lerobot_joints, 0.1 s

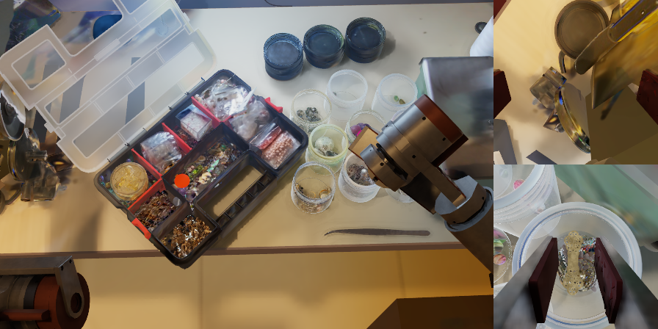R joints 138 -80 -135 -94 8 119 80, 476 -279 61, 37 -38 -85, -70 -71 1, 24. L joints -120 -107 85 -103 23 131 -127, 473 414 116, -1 0 -100, 68 73 -1, 84. Camera 63 5 986, 42 -1 -91, -3 -100 0
{"right_j1.pos": 138.2, "right_j2.pos": -79.9, "right_j3.pos": -135.0, "right_j4.pos": -93.8, "right_j5.pos": 7.8, "right_j6.pos": 119.3, "right_j7.pos": 79.8, "right_grip.pos": 29, "left_j1.pos": -120.0, "left_j2.pos": -107.1, "left_j3.pos": 85.5, "left_j4.pos": -102.5, "left_j5.pos": 22.5, "left_j6.pos": 130.8, "left_j7.pos": -127.0, "left_grip.pos": 100}

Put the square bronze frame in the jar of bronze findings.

{"right_j1.pos": 138.2, "right_j2.pos": -79.9, "right_j3.pos": -135.0, "right_j4.pos": -93.8, "right_j5.pos": 7.8, "right_j6.pos": 119.3, "right_j7.pos": 79.8, "right_grip.pos": 37, "left_j1.pos": -120.0, "left_j2.pos": -107.1, "left_j3.pos": 85.5, "left_j4.pos": -102.5, "left_j5.pos": 22.5, "left_j6.pos": 130.8, "left_j7.pos": -127.0, "left_grip.pos": 100}
